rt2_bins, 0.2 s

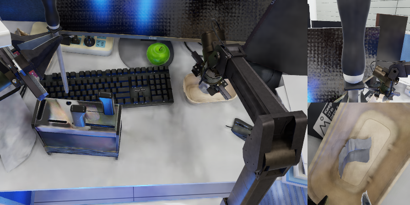R 418 -288 98, 24 -15 -96, -83 -55 -12, 33. L 311 105 454, 61 -79 9, -80 -60 6, 10. Camera -5 4 870, 41 -14 -90, -7 -99 12

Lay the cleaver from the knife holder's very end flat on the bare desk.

0 121 139 136 124 118 139 157 126 130 123 127 125 127 255
